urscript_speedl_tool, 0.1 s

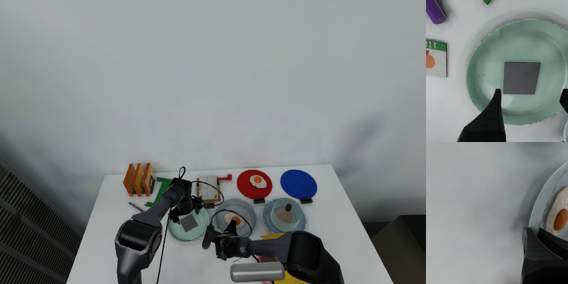R 50 927 375, 16 86 48, 30 -50 81, 6. L -129 895 451, 0 100 0, 86 0 51, 77. Camera 959, -2 71 70, 100 2 0

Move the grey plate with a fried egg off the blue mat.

speedl(in_tool([-0.004, 0.003, 0.003, 0.00, 0.00, 0.00]), a=5) # right
rq_move(255) # right
speedl(in_tool([0.000, 0.000, 0.000, 0.00, 0.00, 0.00]), a=5) # left
rq_move(57) # left
